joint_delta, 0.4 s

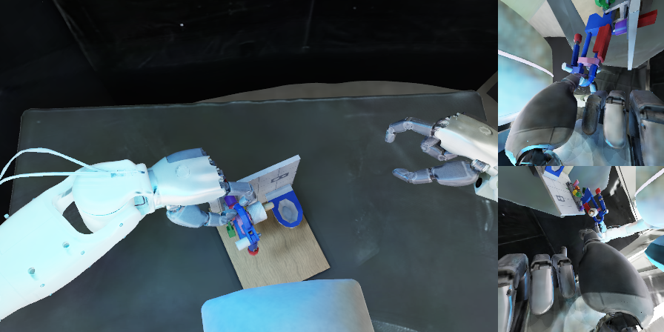R joints 51 -85 40 108 -71 8 21, 424 -214 340, 4 78 -63, -97 -13 -22, 45, tips -47 -68 201, -42 -121 200, -20 -77 98, -1 -80 91, 17 -86 81. L joints 119 -64 -30 114 -86 0 27, 356 55 312, -17 -54 -82, 66 -68 32, 10, tips -41 88 191, -41 106 191, -20 75 101, 1 78 94, 18 84 83. Camera 176 51 1037, 33 -2 -94, -6 -100 0

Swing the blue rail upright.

R500500500500500500500502t500500500i500500500m500500500r500500500 L503521503459526531513490t500500500i500500500r500500500
